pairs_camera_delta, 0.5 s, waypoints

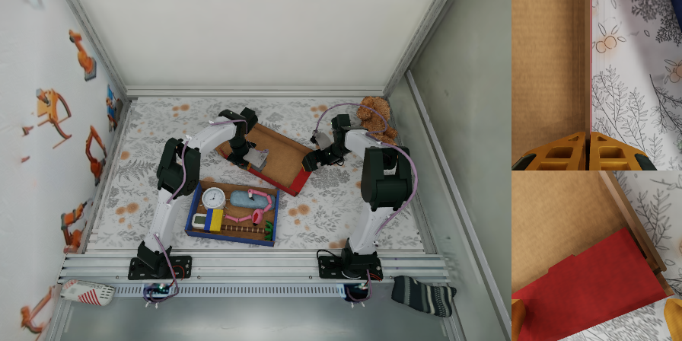R 231 -26 1065, -36 33 88, 86 -25 44, 93. L -32 -17 1058, 22 59 77, -53 74 -41, 2. Camera 946, 0 -50 -87

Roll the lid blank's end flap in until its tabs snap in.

R: position x=-7 y=+2 z=-4 rotation rx=+1.0 ry=+2.5 rz=+1.2 grip=-43 | L: position x=+10 y=+3 z=-3 rotation rx=+1.2 ry=+1.9 rz=-1.7 grip=-2
